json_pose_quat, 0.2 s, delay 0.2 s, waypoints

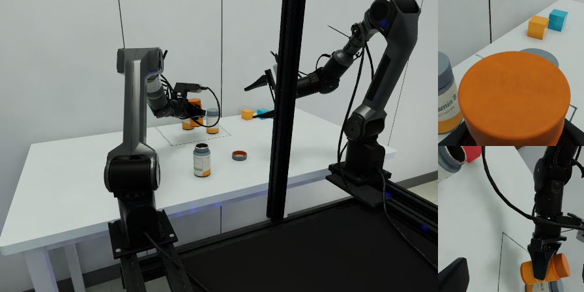R 251 -107 192, 45 83 -32, 51 6 86, 84. L 497 -8 101, 52 -76 -40, -82 -58 5, 51. Camera -546 377 446, 83 -39 -40, -42 -91 0
{"right": {"position": [0.251, -0.107, 0.192], "rotation": [0.018, 0.366, 0.726, 0.581], "gripper": 0.084}, "left": {"position": [0.497, -0.008, 0.101], "rotation": [0.270, 0.748, -0.372, 0.479], "gripper": 0.051}}

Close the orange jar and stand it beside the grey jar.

{"right": {"position": [0.253, -0.109, 0.167], "rotation": [-0.034, 0.428, 0.714, 0.553]}, "left": {"position": [0.518, -0.012, 0.076], "rotation": [0.249, 0.752, -0.372, 0.483], "gripper": 0.045}}
